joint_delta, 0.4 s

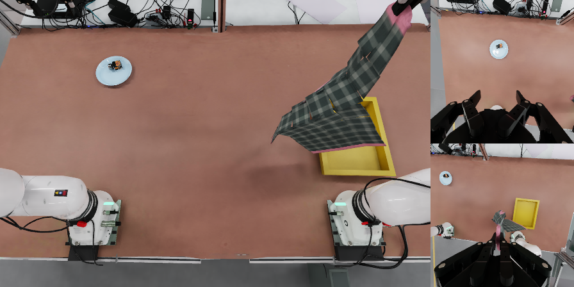R joints 20 -15 9 -67 7 55 26, 289 -316 720, 3 8 -100, 10 -99 -8, 12. L joints 0 -6 -5 -92 2 84 -10, 506 497 520, -3 2 -100, 9 -100 -2, 89. Camera -101 26 1038, 36 1 -93, 0 -100 -1

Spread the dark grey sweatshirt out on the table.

R520487525460575564555488 L493457482409493550476470
